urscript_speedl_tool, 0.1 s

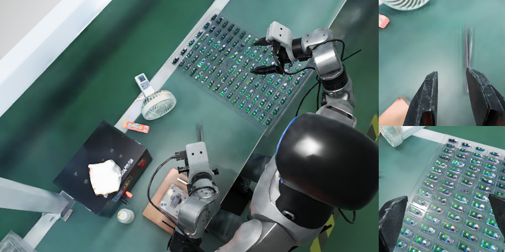R 182 701 450, -79 60 16, 22 3 98, 82. L 12 781 197, -15 64 76, 98 -1 20, 25. Camera 851, 0 94 34, 100 0 0

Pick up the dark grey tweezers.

speedl(in_tool([0.000, 0.000, 0.000, 0.00, 0.00, 0.00]), a=5) # right
rq_move(0) # right
speedl(in_tool([-0.009, 0.035, 0.045, 0.02, -0.02, -0.05]), a=5) # left
rq_move(180) # left
